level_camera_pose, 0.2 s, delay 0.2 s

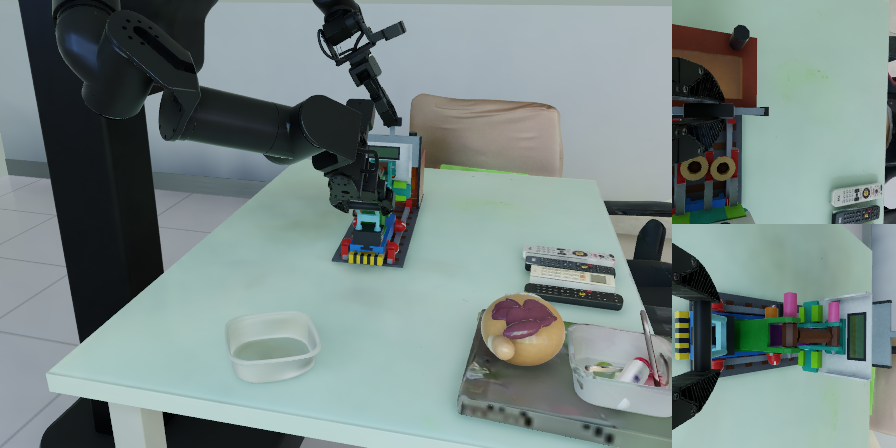R 55 418 1134, 17 64 75, 97 0 -23, 64. L 131 329 1496, 48 87 -11, -22 0 -98, 14. Camera 556, 0 37 93, 100 0 0
R514604533517564575597500477064 L533582624548587489478500402014

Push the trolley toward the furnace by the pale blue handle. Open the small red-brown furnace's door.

R514604534517564575597500477023 L533580624548587489478500402000
